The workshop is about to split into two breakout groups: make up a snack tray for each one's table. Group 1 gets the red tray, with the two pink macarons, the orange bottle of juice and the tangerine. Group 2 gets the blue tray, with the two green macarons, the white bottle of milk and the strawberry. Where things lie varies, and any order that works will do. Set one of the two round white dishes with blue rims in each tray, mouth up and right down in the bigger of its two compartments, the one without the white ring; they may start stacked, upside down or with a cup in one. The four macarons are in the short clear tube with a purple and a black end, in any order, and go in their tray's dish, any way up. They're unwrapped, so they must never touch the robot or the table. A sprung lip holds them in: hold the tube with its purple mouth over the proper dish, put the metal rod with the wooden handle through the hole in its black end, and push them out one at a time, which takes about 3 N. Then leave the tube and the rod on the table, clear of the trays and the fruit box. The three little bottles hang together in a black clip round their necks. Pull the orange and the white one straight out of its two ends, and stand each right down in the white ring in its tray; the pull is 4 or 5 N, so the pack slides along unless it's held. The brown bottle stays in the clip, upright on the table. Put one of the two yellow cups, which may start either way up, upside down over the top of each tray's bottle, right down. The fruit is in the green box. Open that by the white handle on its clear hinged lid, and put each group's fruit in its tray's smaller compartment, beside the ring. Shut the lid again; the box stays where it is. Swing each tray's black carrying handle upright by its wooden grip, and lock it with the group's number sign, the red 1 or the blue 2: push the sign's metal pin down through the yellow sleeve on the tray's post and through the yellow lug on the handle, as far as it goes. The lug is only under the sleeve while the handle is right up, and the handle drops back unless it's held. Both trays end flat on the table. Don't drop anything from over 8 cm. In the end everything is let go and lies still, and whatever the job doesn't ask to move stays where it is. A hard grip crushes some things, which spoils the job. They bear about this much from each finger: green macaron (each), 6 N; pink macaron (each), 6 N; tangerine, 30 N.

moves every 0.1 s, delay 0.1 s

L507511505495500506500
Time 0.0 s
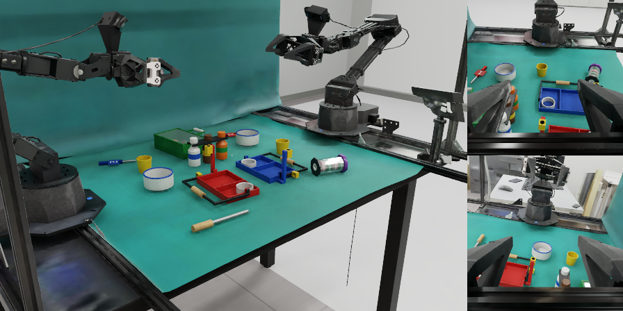C520 R527537563423498436437479575065 L461544506574511566567492426065

L513522511490500512500
L515537511485500519489
L513545509483500522489
L508551505481500524487
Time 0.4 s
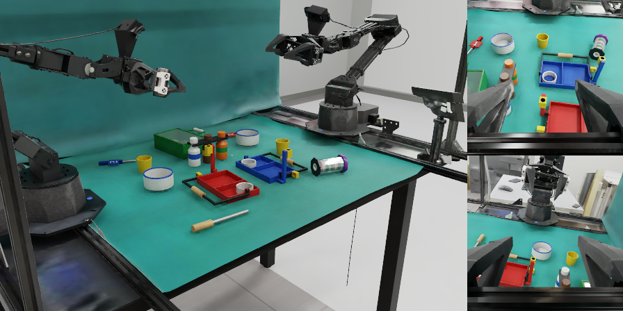C520 R527537563423498436437479575065 L464556508570534562568493427058

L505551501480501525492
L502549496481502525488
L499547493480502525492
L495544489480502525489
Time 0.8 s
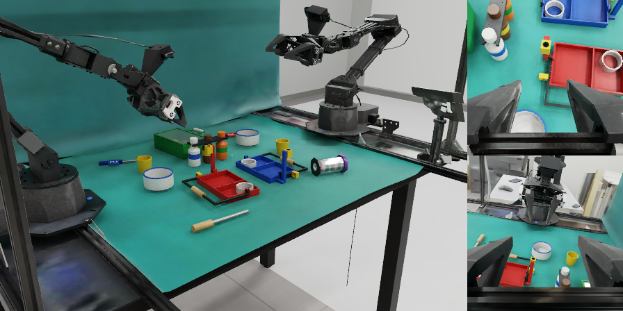C520 R527537563423498436437479575065 L464576507553570548569497428042

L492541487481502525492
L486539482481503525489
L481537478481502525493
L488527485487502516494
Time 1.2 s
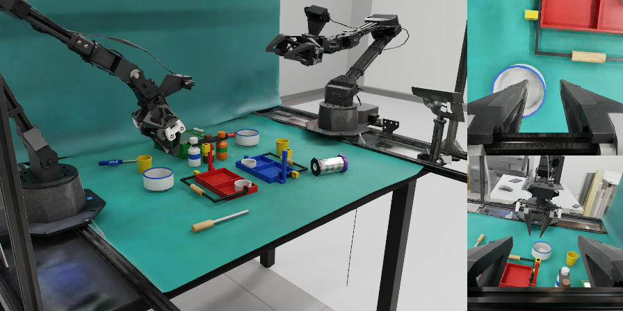C520 R527537563423498436437479575065 L457594500523595523568501426027

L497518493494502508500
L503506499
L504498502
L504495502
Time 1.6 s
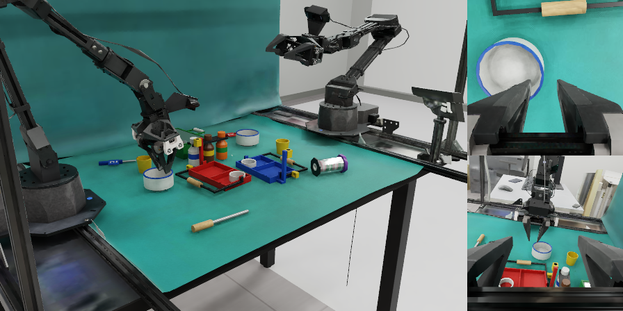C520 R527537563423498436437479575065 L455600498515598516567502425024

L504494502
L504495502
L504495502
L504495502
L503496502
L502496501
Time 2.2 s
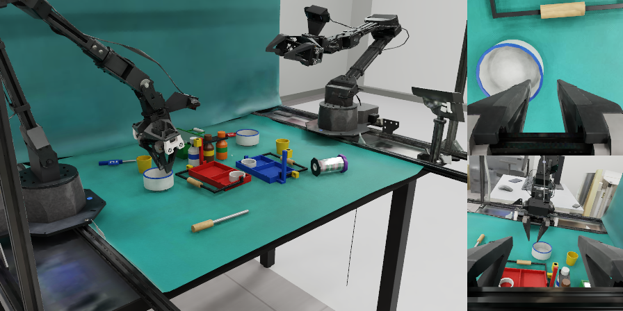C520 R527537563423498436437479575065 L456599498516597516566502425024

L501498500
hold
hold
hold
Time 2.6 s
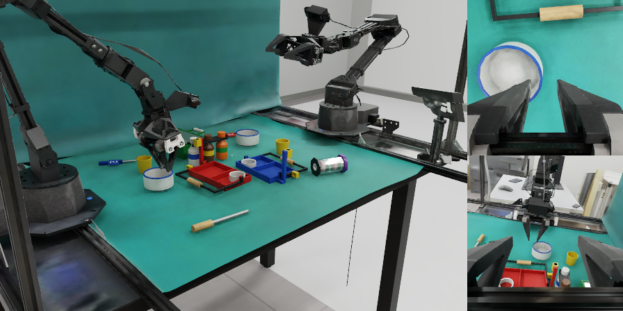C520 R527537563423498436437479575065 L456598498516597517566502425024

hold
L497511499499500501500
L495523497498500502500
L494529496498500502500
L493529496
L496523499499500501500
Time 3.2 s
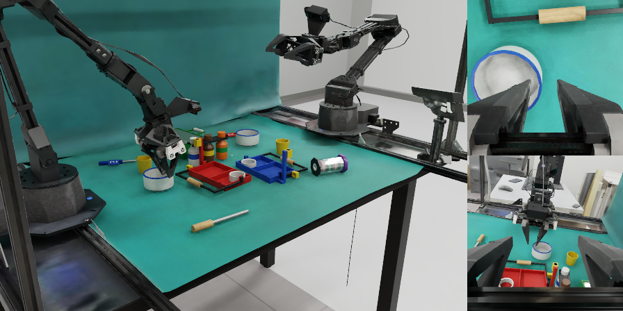C520 R527537563423498436437479575065 L457603498517597517566502425024

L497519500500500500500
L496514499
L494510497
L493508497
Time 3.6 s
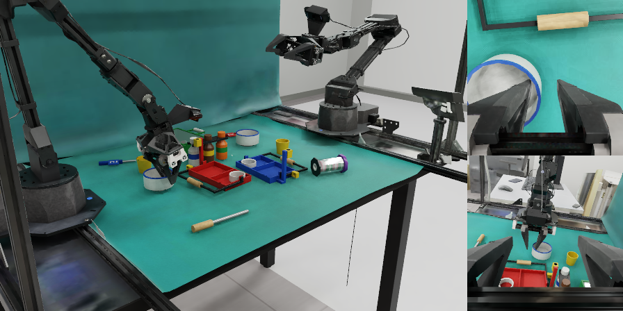C520 R527537563423498436437479575065 L458607499519596518566502425024

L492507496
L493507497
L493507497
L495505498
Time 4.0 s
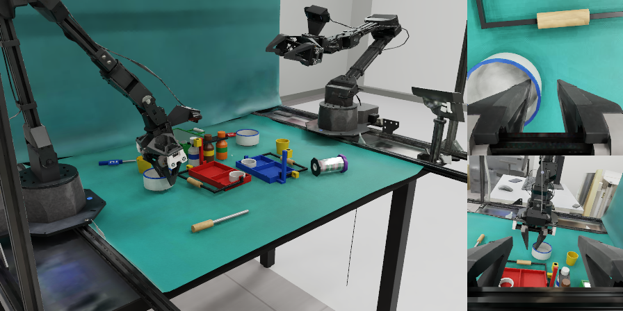C520 R527537563423498436437479575065 L457608499518597518566502425024

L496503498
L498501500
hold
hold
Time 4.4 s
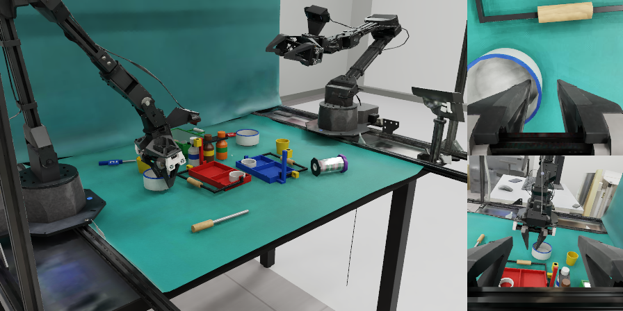C520 R527537563423498436437479575065 L456609498517597517566502425024

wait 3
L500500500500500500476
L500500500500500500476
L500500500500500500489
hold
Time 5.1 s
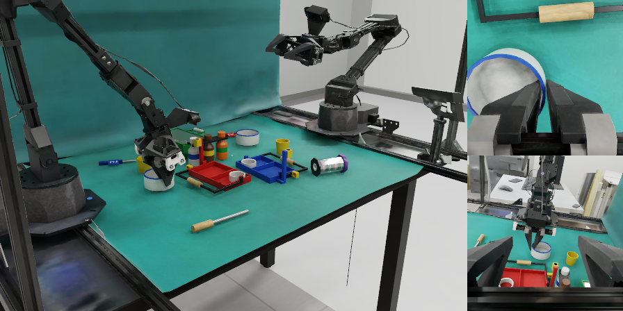C520 R527537563423498436437479575065 L456609498517597517566502425003

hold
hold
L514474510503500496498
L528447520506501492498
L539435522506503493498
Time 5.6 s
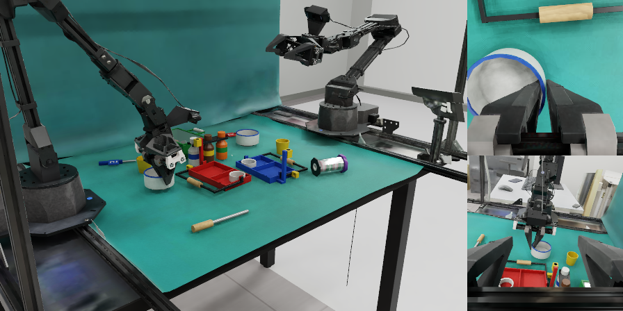C520 R527537563423498436437479575065 L459603500519596518566501425003

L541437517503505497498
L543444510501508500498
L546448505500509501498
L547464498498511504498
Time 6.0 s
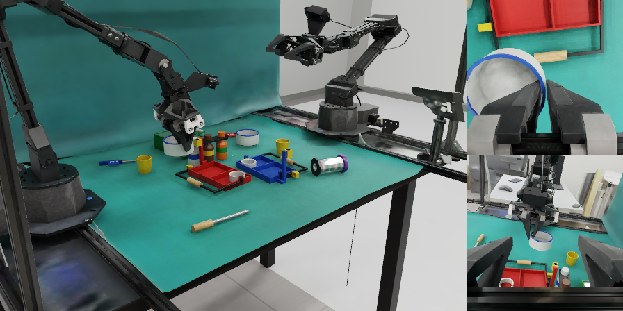C520 R527537563423498436437479575065 L472585506520596518561502421003

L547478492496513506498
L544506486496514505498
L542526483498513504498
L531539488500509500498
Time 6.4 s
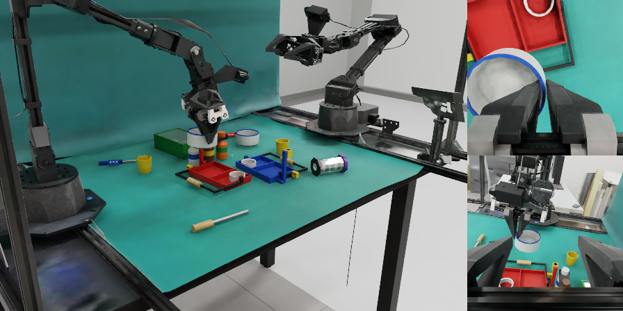C520 R527537563423498436437479575065 L483585503514598510551502414003

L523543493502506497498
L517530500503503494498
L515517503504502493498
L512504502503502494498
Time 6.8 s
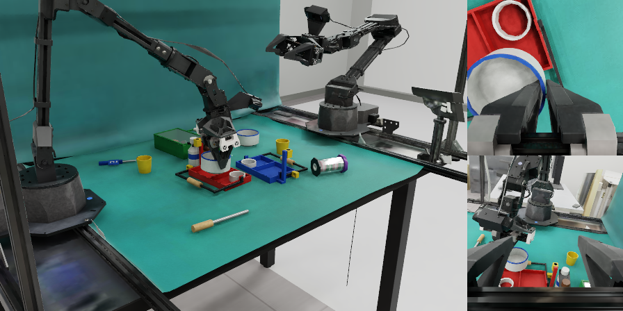C520 R527537563423498436437479575065 L491600502518598511546502411003

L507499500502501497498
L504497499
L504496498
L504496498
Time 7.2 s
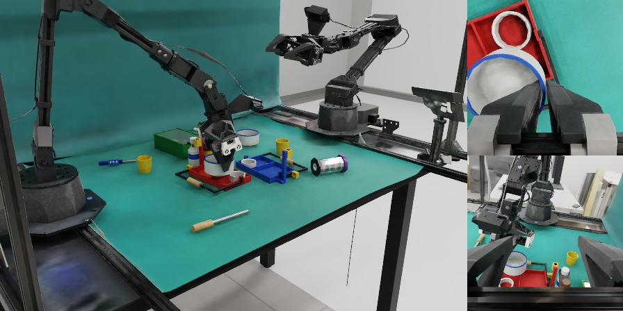C520 R527537563423498436437479575065 L492601502520597512545502411003

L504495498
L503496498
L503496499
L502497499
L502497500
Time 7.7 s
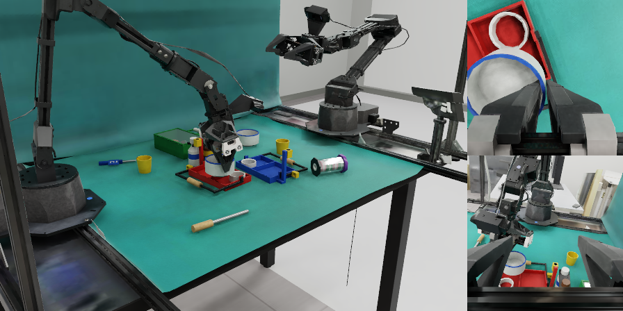C520 R527537563423498436437479575065 L492601501520597512545502411003

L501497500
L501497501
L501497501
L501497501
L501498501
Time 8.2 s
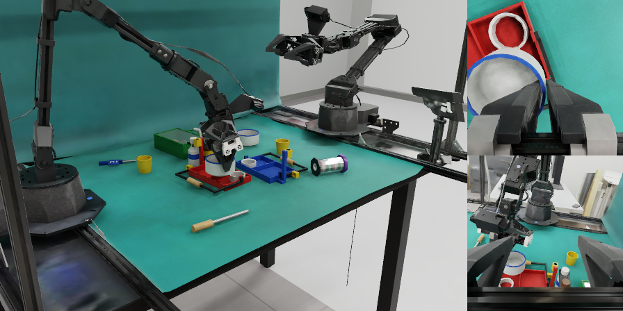C520 R527537563423498436437479575065 L492601501520597512545502411003

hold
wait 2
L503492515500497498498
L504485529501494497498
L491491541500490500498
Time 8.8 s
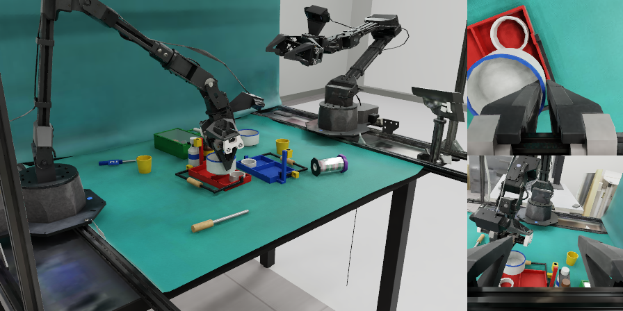C520 R527537563423498436437479575065 L494598504522597513547502411003

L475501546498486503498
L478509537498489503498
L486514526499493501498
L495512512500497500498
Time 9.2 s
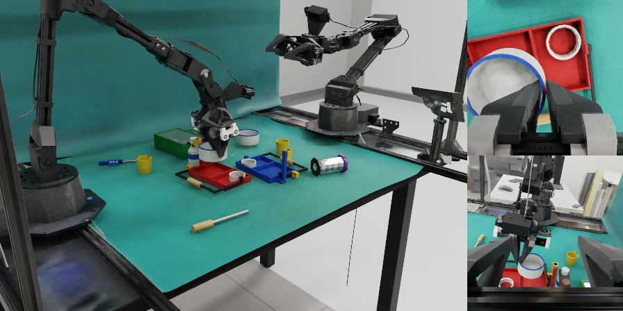C520 R527537563423498436437479575065 L488597516519597515557502418003

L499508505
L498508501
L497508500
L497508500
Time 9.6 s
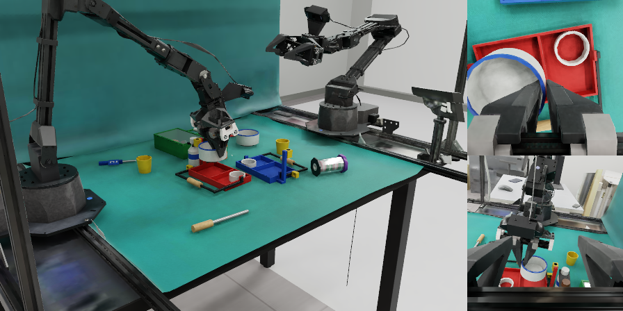C520 R527537563423498436437479575065 L488598518521596517558502419003

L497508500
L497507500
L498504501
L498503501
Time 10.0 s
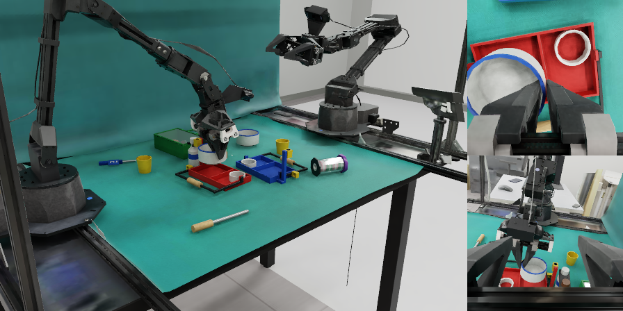C520 R527537563423498436437479575065 L488599518520597516558502419003

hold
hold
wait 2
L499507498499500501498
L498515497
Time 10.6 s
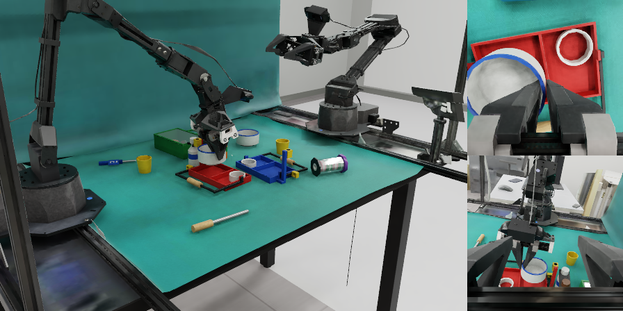C520 R527537563423498436437479575065 L488600518519597516559502419003

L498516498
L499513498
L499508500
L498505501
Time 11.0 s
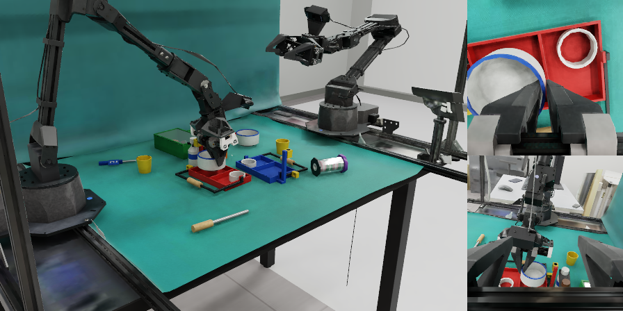C520 R527537563423498436437479575065 L487604518519597515559502419003

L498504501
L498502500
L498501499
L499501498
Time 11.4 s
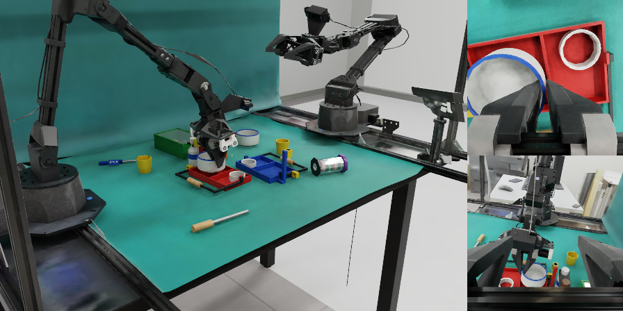C520 R527537563423498436437479575065 L487605518518597515559502419003

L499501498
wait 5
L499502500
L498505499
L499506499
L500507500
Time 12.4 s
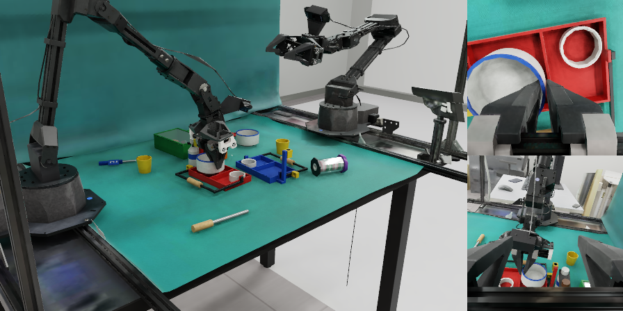C520 R527537563423498436437479575065 L487606518518597515559502419003

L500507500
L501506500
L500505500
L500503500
